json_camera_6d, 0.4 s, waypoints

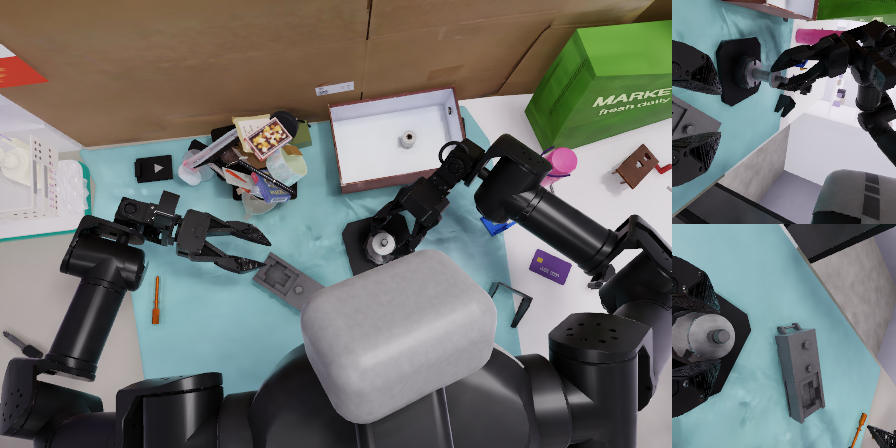R 100 39 1019, -49 60 63, -71 -70 11, 47. L -142 59 960, 93 27 23, -17 91 -39, 37. Camera 1116, 0 -16 -99
{"right": {"position": [0.100, 0.039, 1.019], "rotation": [-0.510, 0.393, -0.765, -0.709, -0.696, 0.115], "gripper": 0.047}, "left": {"position": [-0.142, 0.059, 0.960], "rotation": [0.316, -0.323, -0.892, -0.170, 0.906, -0.389], "gripper": 0.037}}

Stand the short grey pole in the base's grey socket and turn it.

{"right": {"position": [0.100, 0.040, 1.025], "rotation": [-0.511, 0.392, -0.765, -0.708, -0.697, 0.115], "gripper": 0.002}, "left": {"position": [-0.142, 0.058, 0.960], "rotation": [0.317, -0.324, -0.891, -0.168, 0.906, -0.389], "gripper": 0.039}}
